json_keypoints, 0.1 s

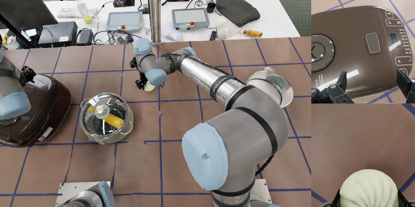R 636 61 54, 0 1 -100, 64 -77 0, 74. L 501 569 282, 20 45 -87, 91 -42 0, 76. Camera 182 -2 803, 40 3 -91, -2 -100 -4
{"right": {"points": [635.4, 60.3, 173.9, 605.6, 97.0, 54.0, 665.5, 24.9, 53.7]}, "left": {"points": [476.7, 514.9, 386.1, 544.6, 549.6, 281.9, 457.5, 589.4, 282.3]}}

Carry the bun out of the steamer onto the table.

{"right": {"points": [627.8, 84.2, 165.9, 600.4, 114.5, 46.3, 653.5, 55.2, 45.6]}, "left": {"points": [476.7, 514.7, 386.1, 544.5, 549.6, 281.9, 457.8, 589.2, 282.3]}}
